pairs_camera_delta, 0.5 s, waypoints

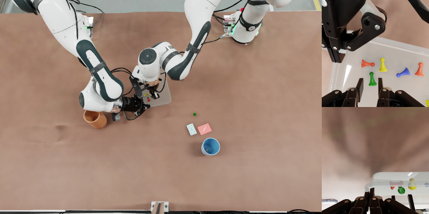R -71 -3 1077, 74 8 67, -21 -92 34, 4. L -45 -72 1098, 1 35 94, -42 -85 33, 29. Camera 1037, -2 -35 -94

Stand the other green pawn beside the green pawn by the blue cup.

R: position x=+0 y=+0 z=+0 grip=-4 | L: position x=-3 y=+8 z=+19 rotation rx=+0.2 ry=+0.3 rz=-0.1 grip=+1
